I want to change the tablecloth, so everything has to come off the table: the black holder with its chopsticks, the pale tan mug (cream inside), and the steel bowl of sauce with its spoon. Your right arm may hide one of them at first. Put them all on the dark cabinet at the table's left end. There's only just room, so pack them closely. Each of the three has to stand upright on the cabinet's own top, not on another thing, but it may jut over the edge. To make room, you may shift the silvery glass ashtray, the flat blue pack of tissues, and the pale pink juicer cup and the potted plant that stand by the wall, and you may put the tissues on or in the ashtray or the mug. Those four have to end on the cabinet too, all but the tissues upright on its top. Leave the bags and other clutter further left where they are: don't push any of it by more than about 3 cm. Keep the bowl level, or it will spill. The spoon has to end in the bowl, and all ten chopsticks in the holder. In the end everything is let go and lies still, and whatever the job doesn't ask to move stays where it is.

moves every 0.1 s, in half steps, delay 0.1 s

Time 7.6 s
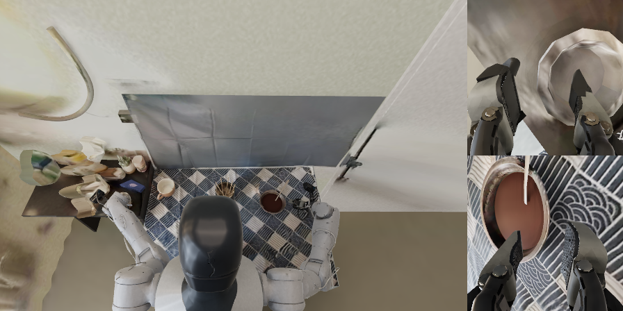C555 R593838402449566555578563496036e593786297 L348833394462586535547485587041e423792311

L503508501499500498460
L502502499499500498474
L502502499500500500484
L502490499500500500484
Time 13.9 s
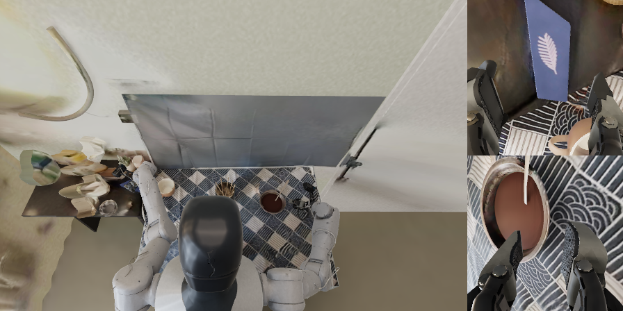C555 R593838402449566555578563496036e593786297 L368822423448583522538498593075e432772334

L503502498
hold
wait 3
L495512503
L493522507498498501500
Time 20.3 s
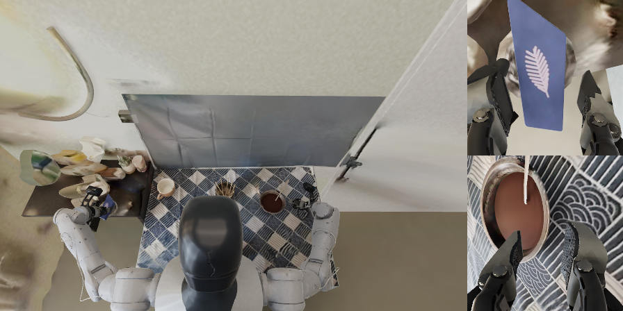C555 R593838402449566555578563496036e593786297 L344822386513582556598499479056e381781289

L555486520505516504480e485490481
L566500522504518502480e481488477
L566508518500520504488
L566506522502520503500
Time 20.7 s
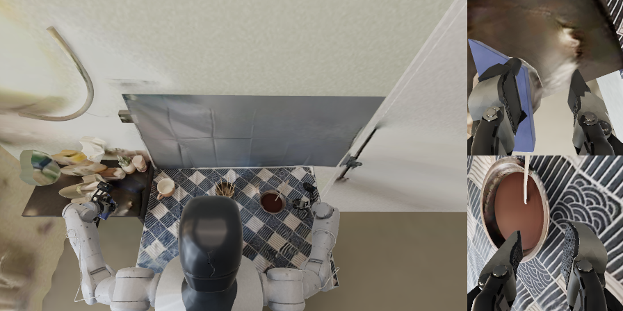C555 R593838402449566555578563496036e593786297 L356819391518580557594502467038e379780286

L568502525505520504500e488490496
L569502527505520504500e482484495
L567508519503520505500
L569510523502518503500
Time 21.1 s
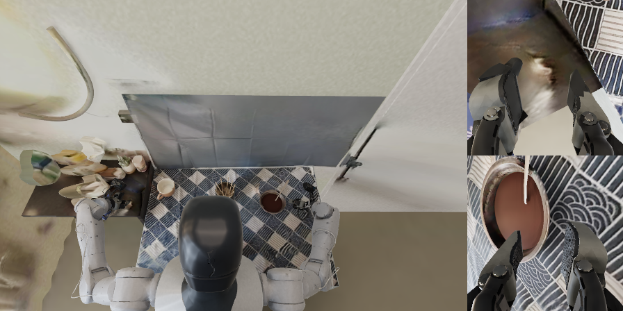C555 R593838402449566555578563496036e593786297 L370819396524579557589506454038e378779286

L570506524504518502500
L568506525506518501500e489486509
L568508525504516502500e483482511
L563514521500516504500
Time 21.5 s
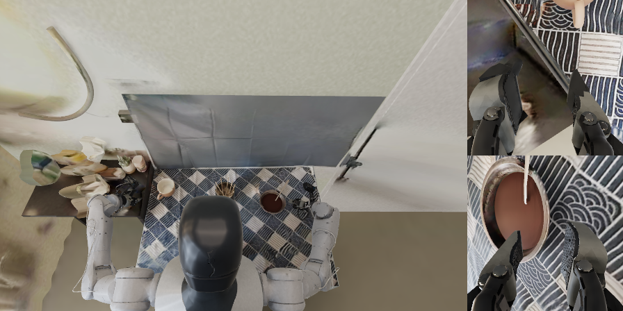C555 R593838402449566555578563496036e593786297 L383821401530577556582509444038e379779289

L567514524504516502500
L568514525504516502500
L567518524504514502500e499492524
L568518525503514501500e496488524
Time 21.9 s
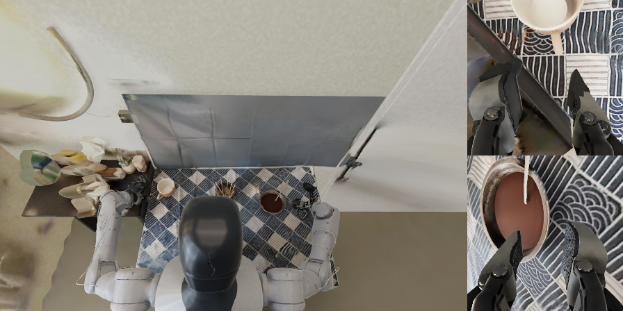C555 R593838402449566555578563496036e593786297 L397823406534576555576513436037e380779293

L556522517500514504500
L537512514501508502500
L533512510500506500500
L529514512501506502500e495490515
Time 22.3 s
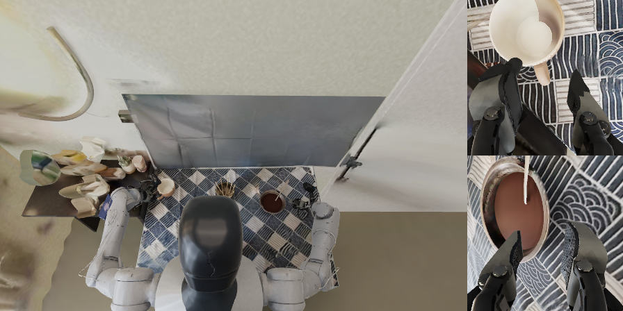C555 R593838402449566555578563496036e593786297 L407826409537576554570515430037e381778297

L533512510e492486514
L520510506499504503500
L518508505
L515508505500504500500
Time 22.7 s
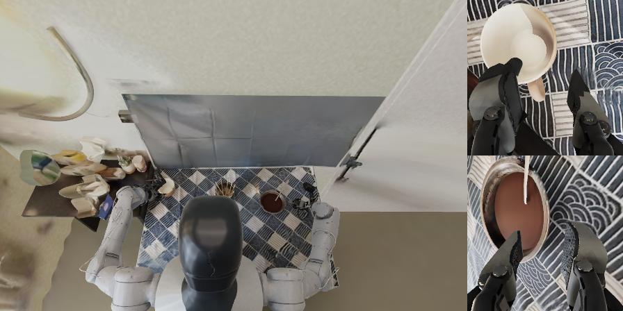C555 R593838402449566555578563496036e593786297 L412828412538576553568516428037e381777300

L514508503e493488507
L512508504e488486508
L509508504499502503500
L509506504
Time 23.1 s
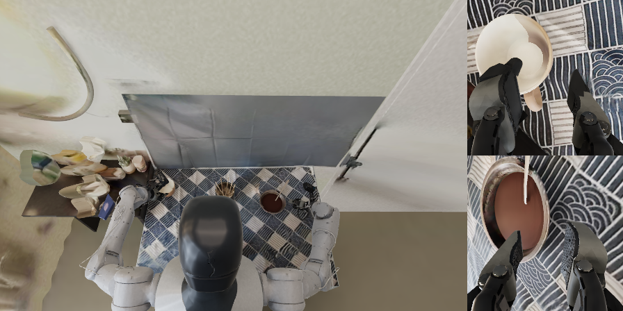C555 R593838402449566555578563496036e593786297 L416829413539575553567516427037e381776302

L507504503
L503504501
L500504500e494492502
L499504498e493492500
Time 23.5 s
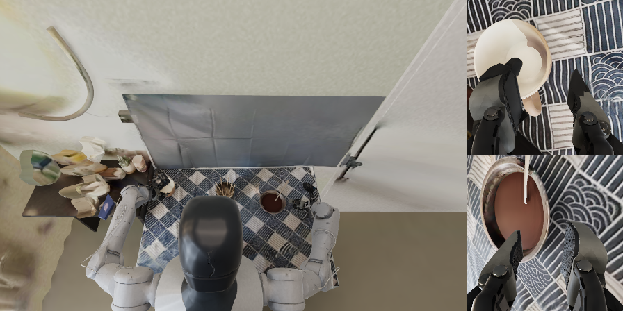C555 R593838402449566555578563496036e593786297 L417829413540575552566516427037e381776302

L496502498
hold
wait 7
L505510508
L510520515502496499500
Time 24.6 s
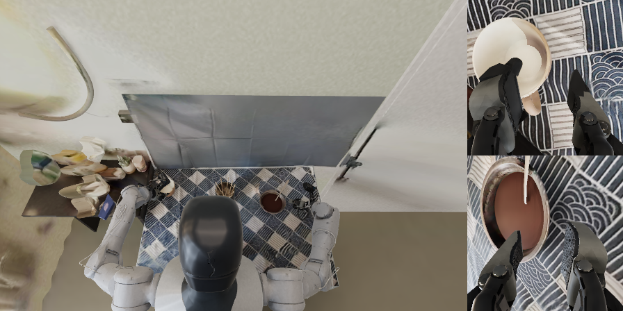C555 R593838402449566555578563496036e593786297 L417830413539576552566516427037e381775303

L519534523502490499500
L524546530500488500500
L522554524499494498500
L512554519499496498500
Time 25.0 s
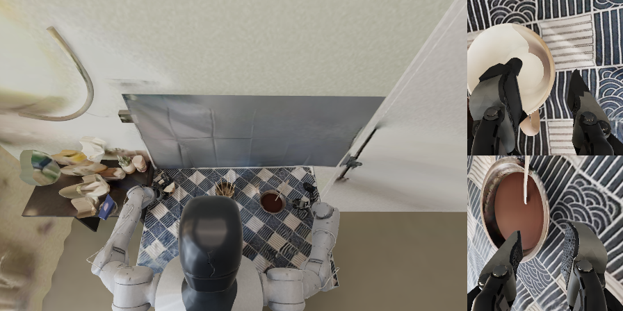C555 R593838402449566555578563496036e593786297 L420837418536575555571517431037e385778306

L500542512
L502528506
L499514503500500500463
L503506501500500500463
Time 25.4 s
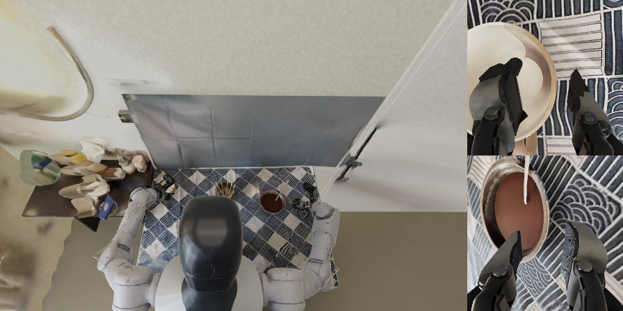C555 R593838402449566555578563496036e593786297 L420844420535575556572516433031e389779309

L503502501500500500477
L503500501500500500490
L503494501500502500490
L503486501500502500490
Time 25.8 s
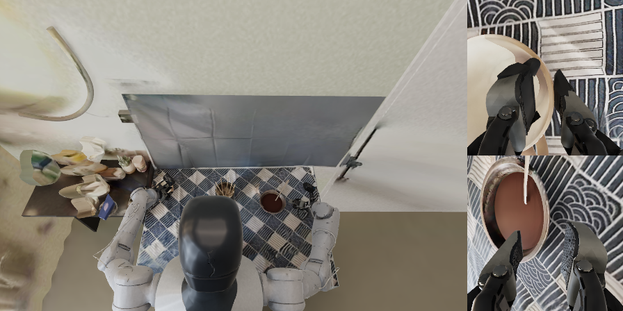C555 R593838402449566555578563496036e593786297 L420845420535576555572516433011e389779309

L503464501
L500444504
L500448507
L499460506
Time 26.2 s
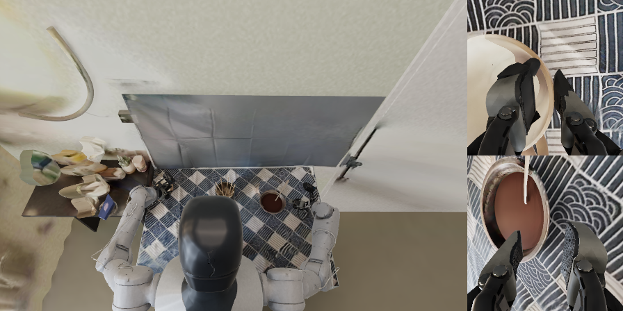C555 R593838402449566555578563496036e593786297 L420839420535576554572516432011e387779308

L499476503
L499486506
L499494503
L499494503
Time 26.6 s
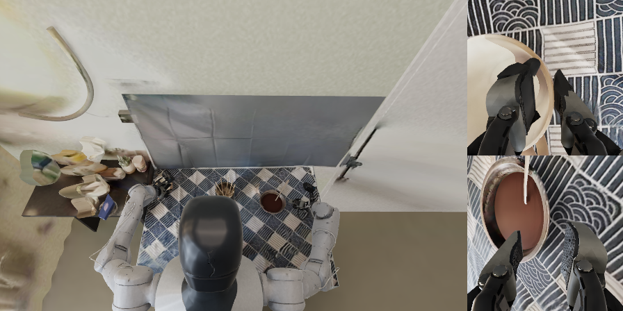C555 R593838402449566555578563496036e593786297 L420836420535576555572516432011e387778308

L500494504
L500494504
L499494503
L501496502
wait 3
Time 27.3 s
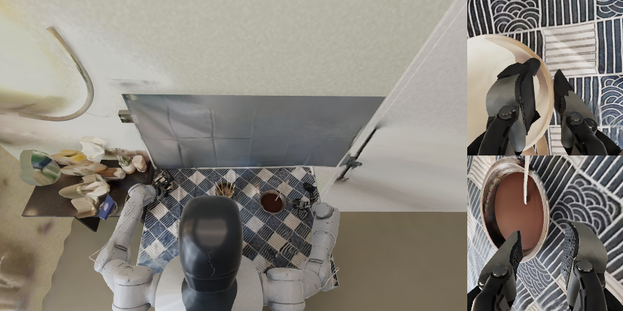C555 R593838402449566555578563496036e593786297 L420835420535576555572516432011e386778308

L493488500500496500490
L484478501500494500490
L462456500500488500490
L445438499498484501490
L436444500498482501490
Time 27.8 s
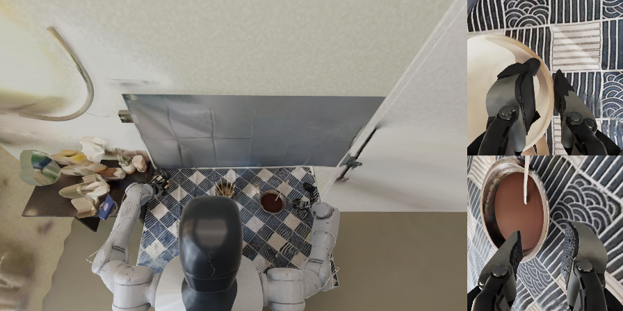C555 R593838402449566555578563496036e593786297 L415829420532576557576515436011e384777306

L436460500500480500490
L436484496498478501490
L433494495498478501490
L431500496497478499490
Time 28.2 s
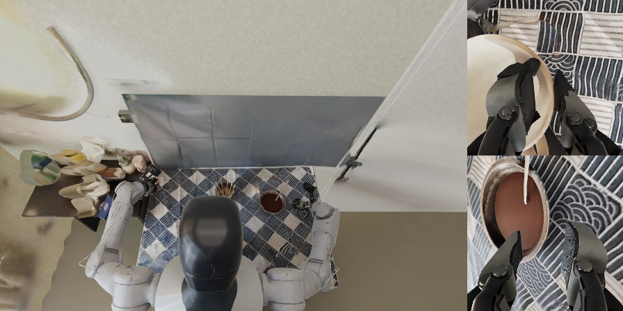C555 R593838402449566555578563496036e593786297 L402822421523576560584515448011e380775304

L430502497496478500490
L429504496496478500490
L430504497497478499490
L429504496498478501490
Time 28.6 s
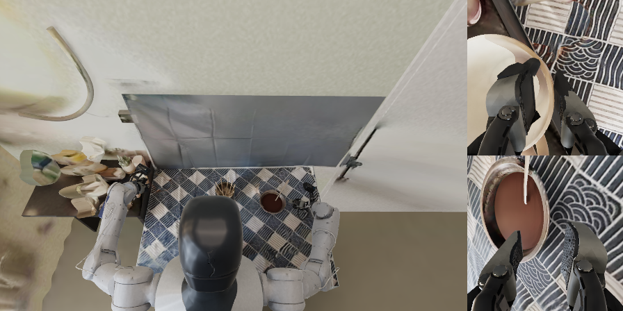C555 R593838402449566555578563496036e593786297 L389822421514577562591514462011e378773302

L429504496497480502490
L429504496496484500490
L428502498497486499490
L428500498500488500490e499496506
